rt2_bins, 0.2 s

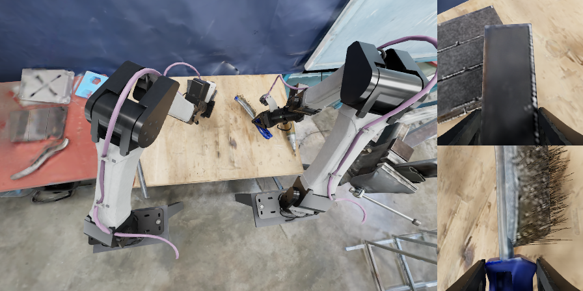R 342 -247 82, 25 56 -79, 42 -80 -43, 38. L 441 -28 90, 56 -30 -77, -50 -86 -2, 42. Camera 63 2 741, 26 -9 -96, -13 -99 6

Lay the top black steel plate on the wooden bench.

0 130 129 132 151 136 115 255 105 124 127 128 125 101 255
